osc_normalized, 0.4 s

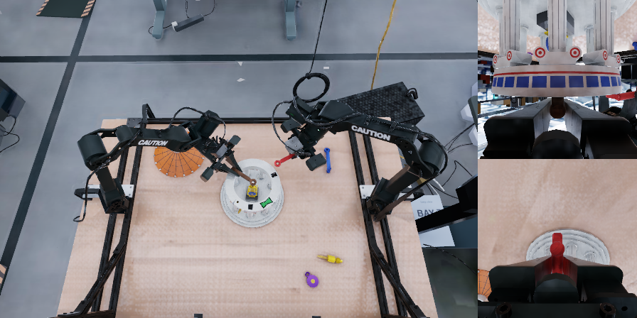R 144 -159 155, -10 32 -94, -86 -50 -8, 13. L 81 29 152, -54 -76 -36, 82 -58 1, 13. Camera -265 1 1040, 41 3 -91, 1 -100 -2

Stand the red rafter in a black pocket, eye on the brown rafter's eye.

[-0.081, 0.088, 0.094, 0.047, 0.038, -0.034, 1.00, 0.000, 0.000, 0.000, 0.000, 0.000, 0.000, 1.00]
